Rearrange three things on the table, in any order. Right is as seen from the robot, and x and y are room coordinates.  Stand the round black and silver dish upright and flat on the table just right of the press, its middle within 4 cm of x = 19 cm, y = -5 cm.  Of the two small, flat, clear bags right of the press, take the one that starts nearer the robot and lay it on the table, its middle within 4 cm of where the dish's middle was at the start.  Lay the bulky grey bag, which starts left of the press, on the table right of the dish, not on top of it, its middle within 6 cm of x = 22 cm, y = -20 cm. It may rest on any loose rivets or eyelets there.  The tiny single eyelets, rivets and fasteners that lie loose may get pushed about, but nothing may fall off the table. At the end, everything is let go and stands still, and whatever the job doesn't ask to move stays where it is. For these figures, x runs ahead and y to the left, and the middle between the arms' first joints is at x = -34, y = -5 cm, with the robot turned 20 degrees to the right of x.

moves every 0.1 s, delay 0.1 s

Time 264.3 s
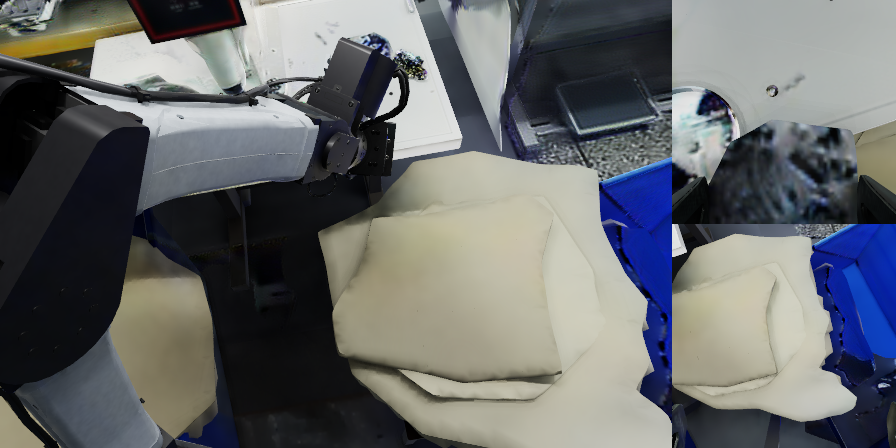C561 R577565292509588547599498484098 L491630350505579561599504487074

L480480477505495496500
L475483480504495497500
L470485483504495497500
L470486486504496497500
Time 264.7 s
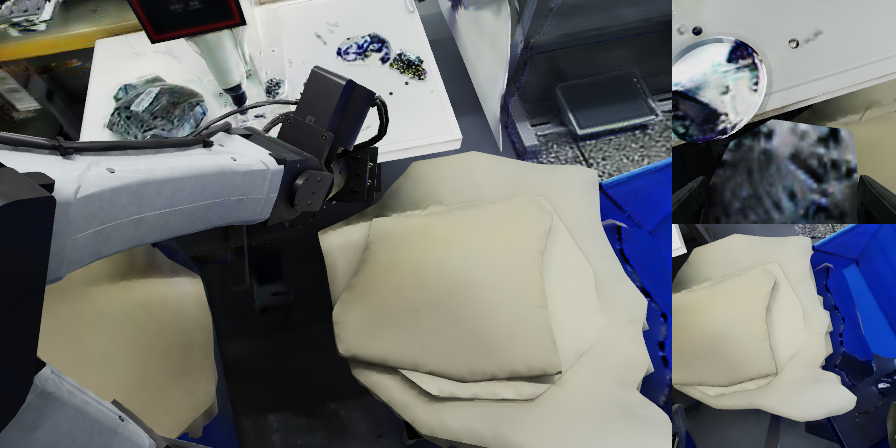C561 R577565292509588547599498484098 L484628340505579561599503489074

L464486490504496497500
L463486494503497497500
L463488494503499497500
L463489495502500497500
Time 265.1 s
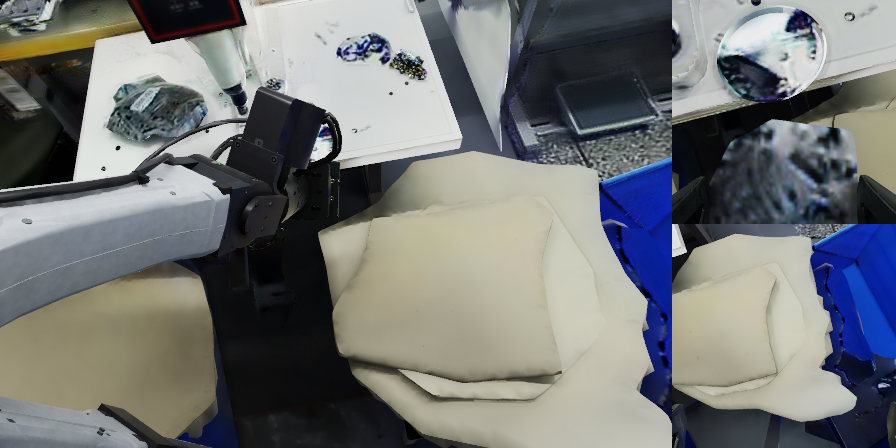C561 R577565292509588547599498484098 L472627335501579561600503494074

L463491495502501497500
L462491496502502498500
L475491498502503498500
L476491498503504498500
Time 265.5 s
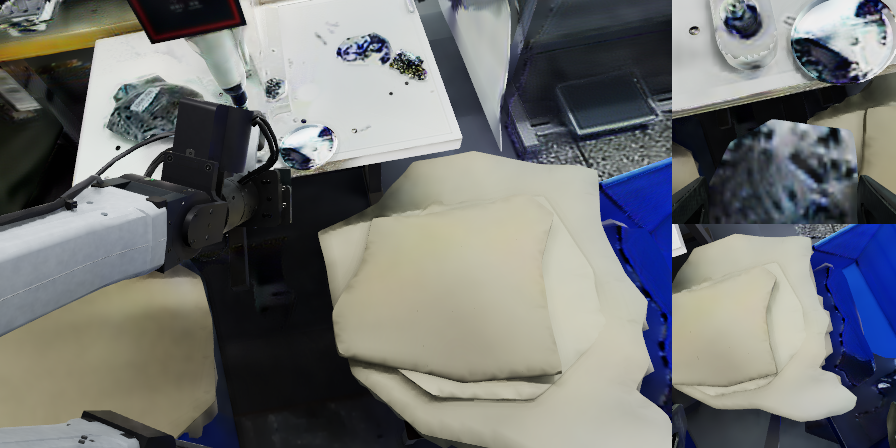C561 R577565292509588547599498484098 L457627332500579561600502498074

L473492498502503498500
L465493496502503498500
L460493499502502498500
L462494500502503498500
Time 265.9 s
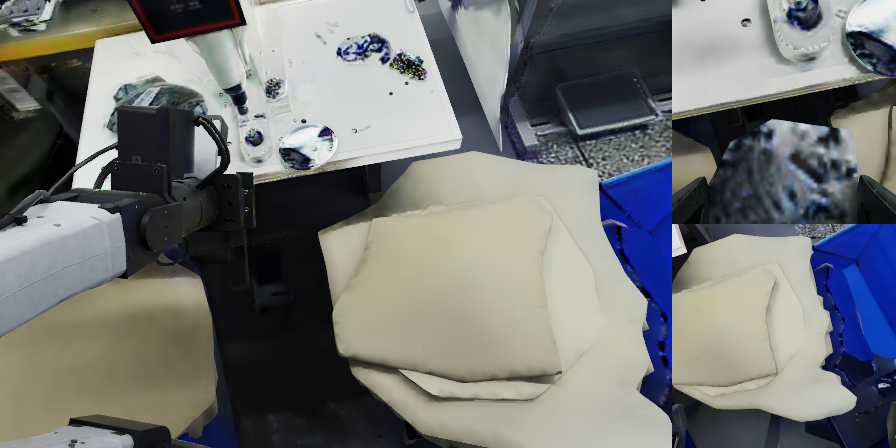C561 R577565292509588547599498484098 L446626331499580561600502499074

L470495501501504498500
L473497506501505498500
L472500512501506498500
L478499515501505498500
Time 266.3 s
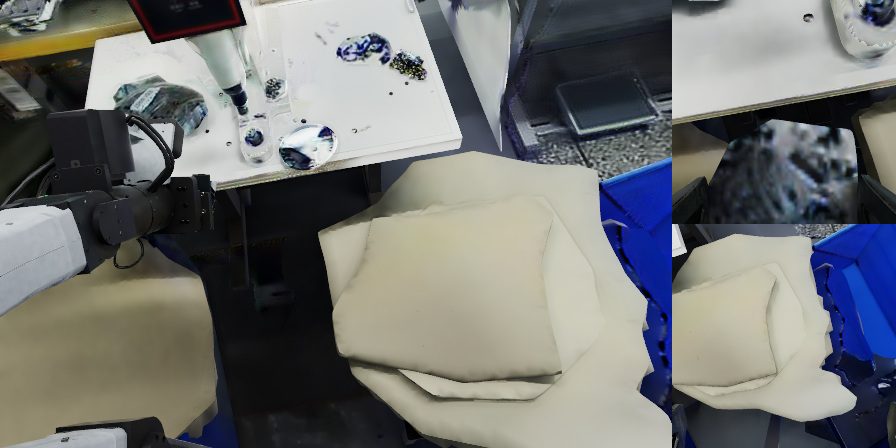C561 R577565292509588547599498484098 L433627331499580559600501500074

L481496528503505499500
L483492539506505499500
L484492542507504499500
L484494545507503499500
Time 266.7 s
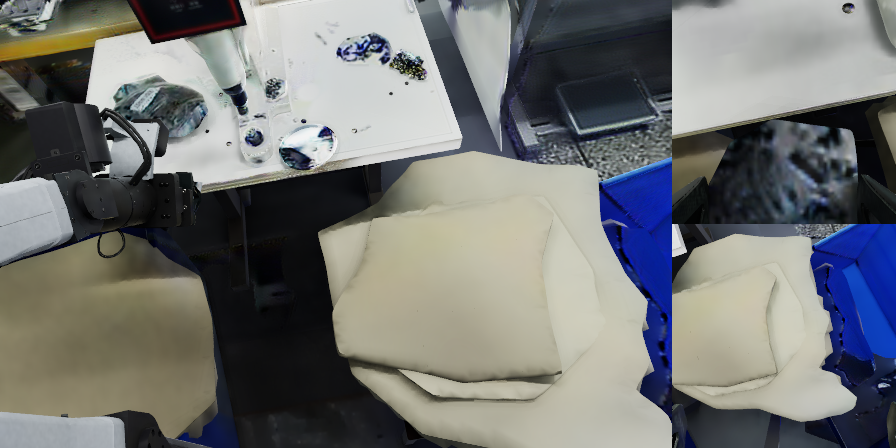C561 R577565292509588547599498484098 L426632336500583556600501499074

L487495547506503499500
L489495551506502498500
L490497547506501498500
L491498540506501498500
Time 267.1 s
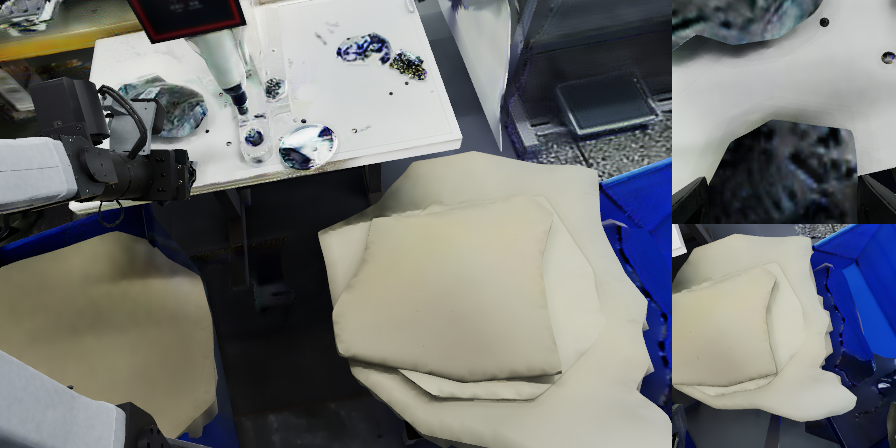C561 R577565292509588547599498484098 L422635348501582557600501497074

L493499533505501498500
L495497528505501498500
L496497524505501499500
L497497520505501499500
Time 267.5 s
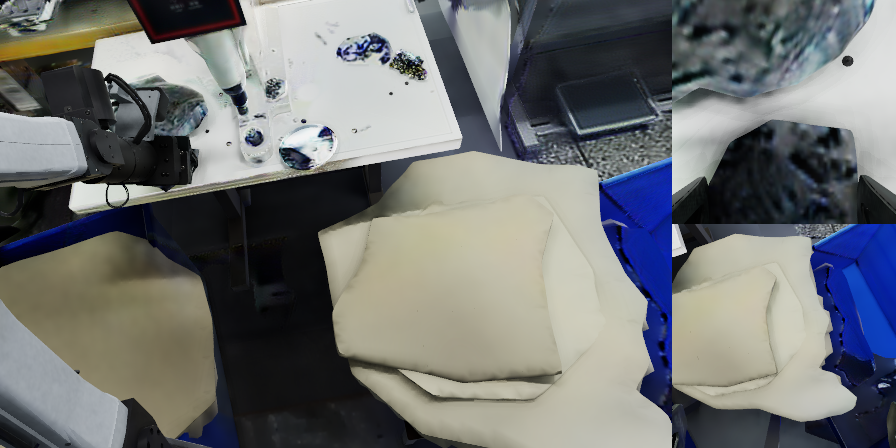C561 R577565292509588547599498484098 L420638355501582557600501497074

L497498518505501499500
L498497516505501499500
L498497516505501498500
L498499514504501498500
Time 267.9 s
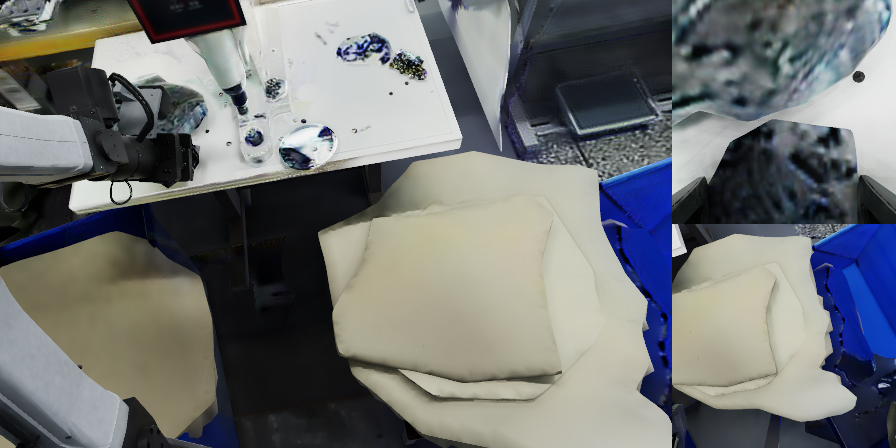C561 R577565292509588547599498484098 L419640358501581559600501497074

L498502513503501498500
L498502509
L499501506
L499502503
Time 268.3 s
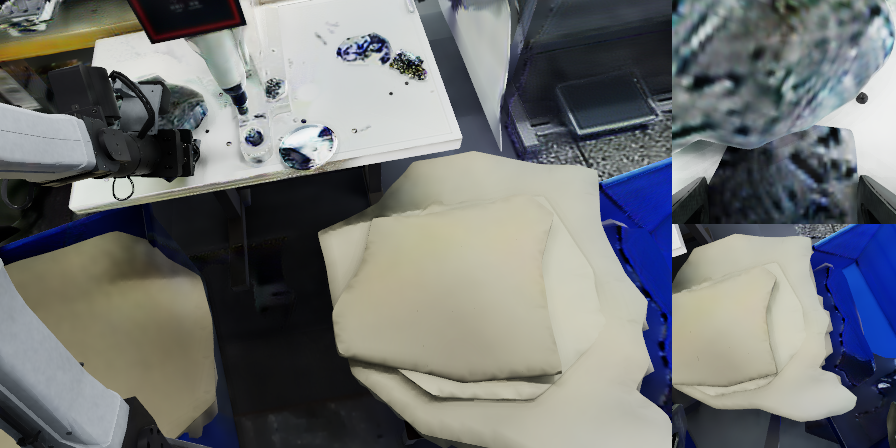C561 R577565292509588547599498484098 L419640361502579561600501496074

L499502503
L499502503
L499502503
L499502502
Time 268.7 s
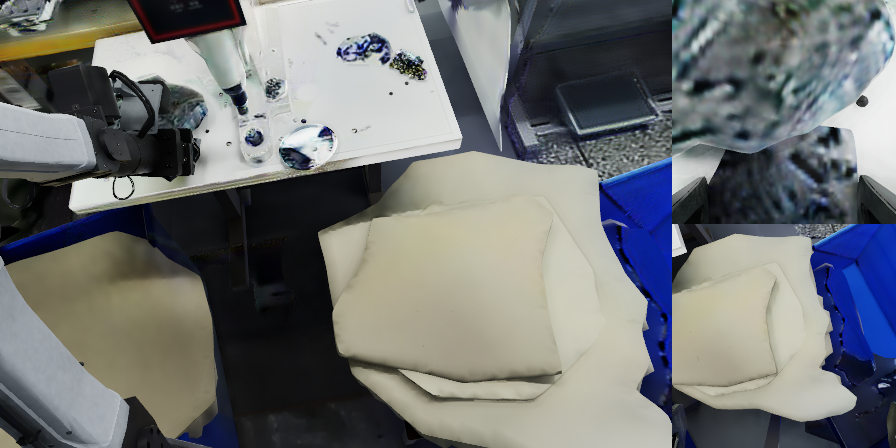C561 R577565292509588547599498484098 L419640362502579561600501496074

hold
hold
hold
L500502498
